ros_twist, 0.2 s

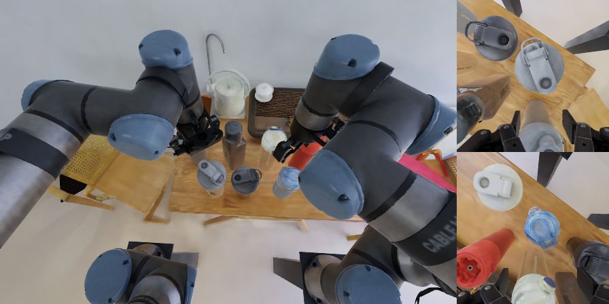R 331 -156 251, 0 0 -100, -59 80 0, 87. L 336 115 255, 0 0 -100, -55 84 0, 58. Camera 71 -2 752, 45 6 -89, 6 -100 -3

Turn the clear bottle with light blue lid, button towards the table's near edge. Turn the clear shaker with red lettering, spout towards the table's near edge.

right_twist: {linear: {x: -0.043, y: -0.022, z: -0.104}, angular: {x: 0.00, y: 0.00, z: 0.98}}
right_gripper: {position: 0.088}
left_twist: {linear: {x: -0.074, y: -0.045, z: -0.031}, angular: {x: 0.00, y: 0.00, z: 0.54}}
left_gripper: {position: 0.058}
